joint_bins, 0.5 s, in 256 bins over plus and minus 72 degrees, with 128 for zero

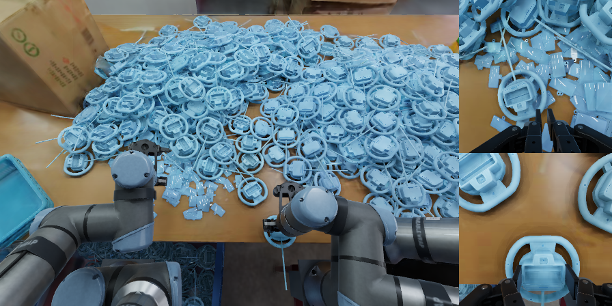R joints -12 -47 -159 -64 90 77, 167 -173 33, 0 0 -100, 0 -100 0, 58. L joints -86 -68 -153 -34 104 7, 306 261 76, 24 26 -93, 2 -96 -27, 12. Camera 60 -13 762, 46 0 -89, 0 -100 0

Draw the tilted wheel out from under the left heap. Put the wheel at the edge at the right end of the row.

128 128 128 128 128 128 222 158 120 145 97 108 129 219
